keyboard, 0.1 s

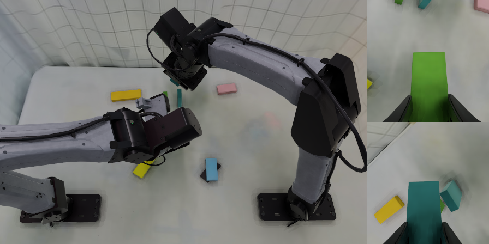R -4 598 423, -20 93 32, 79 34 -51, 30. L -11 610 258, 26 83 49, 90 -39 19, 30. Camera 738, 2 90 43, 100 -2 0

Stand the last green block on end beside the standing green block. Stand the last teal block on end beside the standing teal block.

R> d5 f2 k3 e2 j2 x30 L> a7 r1 w7 k2 q2 l2 x30
